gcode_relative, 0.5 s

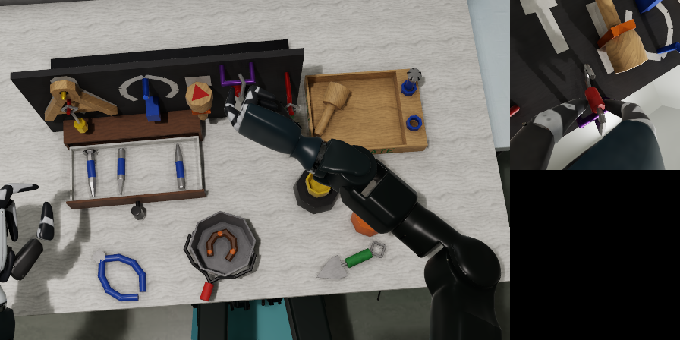R 608 27 223, 87 44 -20, -33 84 43, 15, tips -7 76 198, 0 110 196, -12 80 139, -35 88 135, -57 99 133. L 441 337 243, 62 -71 -35, 74 36 58, 23, tips -16 85 185, -7 161 173, 5 111 123, 28 117 119, 51 127 115. Camera 150 28 1231, 30 -2 -95, -6 -100 0

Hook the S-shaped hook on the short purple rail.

T1 G91 G1 X10.5 Y1.8 Z-7.5 A-0.1 B1.0 C-0.2 S0.0
T2 G91 G1 X0.0 Y0.0 Z0.0 A0.0 B0.0 C0.0 S29.1
